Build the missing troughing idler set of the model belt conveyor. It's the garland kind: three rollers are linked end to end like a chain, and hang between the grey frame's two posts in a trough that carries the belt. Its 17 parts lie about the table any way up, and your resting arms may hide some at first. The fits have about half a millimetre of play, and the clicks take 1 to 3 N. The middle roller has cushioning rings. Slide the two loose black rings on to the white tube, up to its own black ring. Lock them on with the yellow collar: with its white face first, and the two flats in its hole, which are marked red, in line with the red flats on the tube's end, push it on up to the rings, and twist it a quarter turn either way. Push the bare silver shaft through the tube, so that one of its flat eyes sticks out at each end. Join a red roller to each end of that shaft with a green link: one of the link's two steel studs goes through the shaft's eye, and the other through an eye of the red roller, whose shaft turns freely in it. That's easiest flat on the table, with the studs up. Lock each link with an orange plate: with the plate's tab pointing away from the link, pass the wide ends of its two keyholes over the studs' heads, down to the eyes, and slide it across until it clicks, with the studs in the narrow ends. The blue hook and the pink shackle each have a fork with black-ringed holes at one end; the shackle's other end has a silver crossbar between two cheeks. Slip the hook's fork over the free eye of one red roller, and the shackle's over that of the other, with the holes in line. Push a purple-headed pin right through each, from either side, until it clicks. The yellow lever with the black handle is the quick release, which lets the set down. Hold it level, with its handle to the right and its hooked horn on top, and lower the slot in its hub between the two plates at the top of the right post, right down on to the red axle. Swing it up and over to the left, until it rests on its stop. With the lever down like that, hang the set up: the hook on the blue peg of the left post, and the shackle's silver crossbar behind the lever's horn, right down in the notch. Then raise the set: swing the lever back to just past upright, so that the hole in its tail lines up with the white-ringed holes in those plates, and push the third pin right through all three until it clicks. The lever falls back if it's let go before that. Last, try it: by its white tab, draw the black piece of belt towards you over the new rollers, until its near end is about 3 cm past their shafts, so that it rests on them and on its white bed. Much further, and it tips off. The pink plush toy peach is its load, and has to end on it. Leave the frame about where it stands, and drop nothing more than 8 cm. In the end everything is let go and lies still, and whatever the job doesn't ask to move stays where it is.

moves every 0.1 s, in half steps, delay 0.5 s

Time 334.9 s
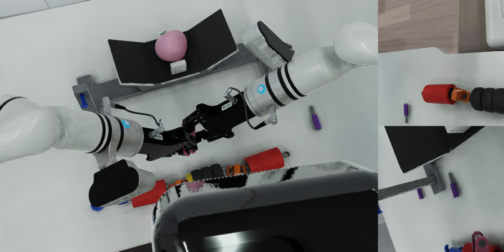C568 R500700324425564483567573485026e603627310 L501699318562577516425564483016e414616271

R500500500502500500488
R500500500500500500488
R502500500500500500489
hold
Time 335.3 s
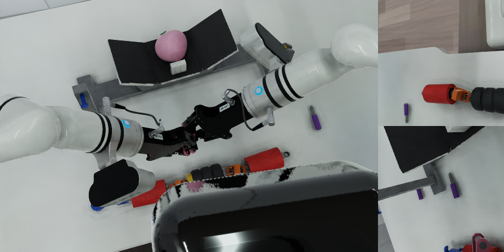C568 R499701324425565484567573486013e602628310 L501699318562577516425564483016e414616271

hold
hold
hold
L500500500500500500514
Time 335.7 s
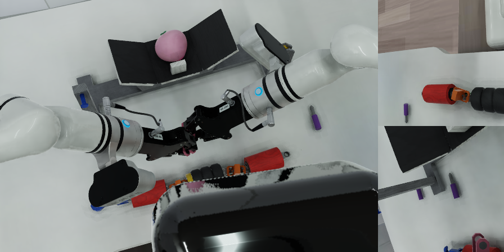C568 R499701324425565484567573486013e602628310 L501699318562577516425564483016e414616271

L500502500500500500511
L500502500500500500508
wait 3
L490488499
L482478497
R520502501494508487490 L474470496
